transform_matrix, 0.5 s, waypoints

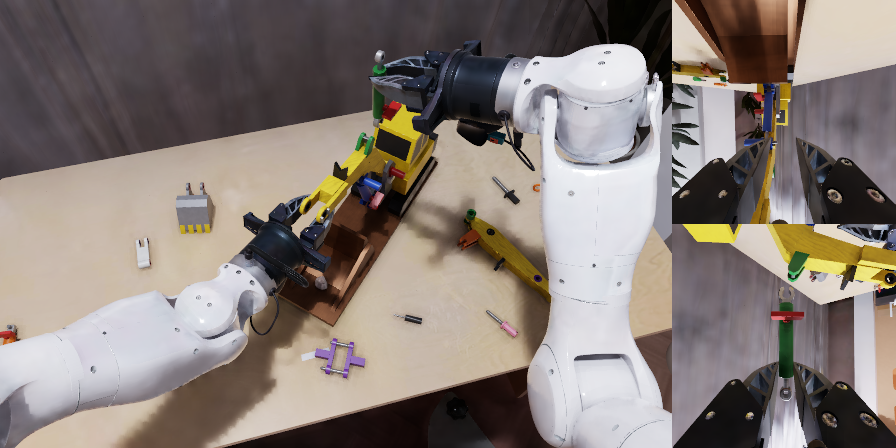R 564 -112 373, 69 66 -30, -70 72 -4, 16. L 536 -16 160, 69 -71 -15, 71 70 -1, 29. Camera 84 62 819, 52 -12 -84, -23 -97 0
right matrix: -0.185 -0.697 0.692 0.564 -0.235 0.716 0.658 -0.112 -0.954 -0.041 -0.296 0.373; gripper: 0.016
left matrix: -0.112 0.713 0.692 0.536 0.100 0.701 -0.706 -0.016 -0.989 -0.009 -0.150 0.160; gripper: 0.029

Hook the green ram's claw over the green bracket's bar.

right matrix: -0.179 -0.698 0.693 0.567 -0.191 0.716 0.672 -0.103 -0.965 -0.011 -0.261 0.361; gripper: 0.000
left matrix: -0.111 0.713 0.692 0.536 0.101 0.701 -0.706 -0.016 -0.989 -0.009 -0.150 0.160
